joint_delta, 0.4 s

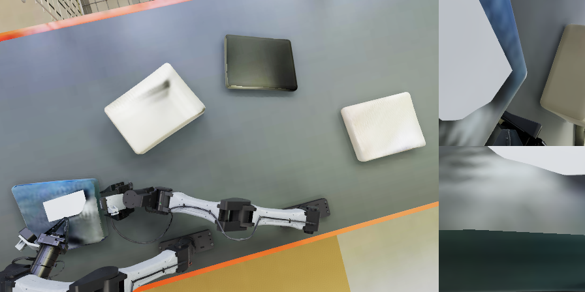R joints 68 168 137 9 -19 -7, 225 472 19, 3 93 -36, 100 -3 0, 79. L joints 78 133 111 -89 52 27, 211 579 120, 72 -38 -57, 50 -28 82, 0. Camera 338 123 1106, -1 -9 -100, -24 -97 9

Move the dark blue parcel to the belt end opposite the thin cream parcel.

R496479458531500504501
